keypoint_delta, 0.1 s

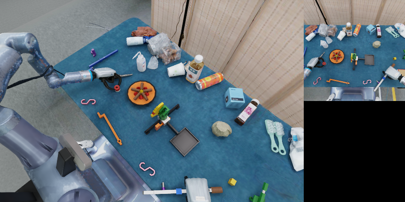R 145 811 2, -27 96 -1, -3 0 100, 33, tips -8 94 119, -22 123 143, -24 79 88, -41 80 80, -57 82 66. L -199 828 519, 51 71 -48, 69 0 73, 28, tips 0 97 121, 19 121 149, 19 78 80, 37 82 73, 54 83 64. Camera 850, 0 89 46, 100 0 0

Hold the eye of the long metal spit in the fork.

R500500500500500505500500496t500500500i500500500r500500500 L501486499480501480519501522t500500500
